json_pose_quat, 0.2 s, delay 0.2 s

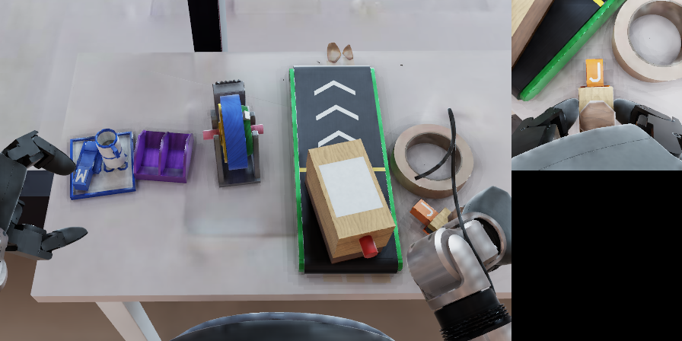R 295 -232 26, 27 25 -93, 69 -72 0, 33, tips -12 56 127, -13 97 125, -47 34 57. L 259 209 167, 33 -72 -61, 94 27 20, 58, tips 30 42 121, 32 110 127, 51 33 44. Camera -14 10 694, 51 1 -86, 3 -100 0
{"right": {"position": [0.295, -0.232, 0.026], "rotation": [0.068, -0.911, -0.367, -0.175], "gripper": 0.033, "thumb": [-0.012, 0.056, 0.127], "index": [-0.013, 0.097, 0.125], "middle": [-0.047, 0.034, 0.057]}, "left": {"position": [0.259, 0.209, 0.167], "rotation": [0.400, 0.573, 0.690, -0.189], "gripper": 0.058, "thumb": [0.030, 0.042, 0.121], "index": [0.032, 0.110, 0.127], "middle": [0.051, 0.033, 0.044]}}

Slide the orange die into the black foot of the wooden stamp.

{"right": {"position": [0.288, -0.240, 0.012], "rotation": [0.055, -0.917, -0.360, -0.163], "gripper": 0.000, "index": [-0.013, 0.098, 0.125]}, "left": {"rotation": [0.400, 0.574, 0.689, -0.189], "gripper": 0.064, "thumb": [0.030, 0.043, 0.121]}}
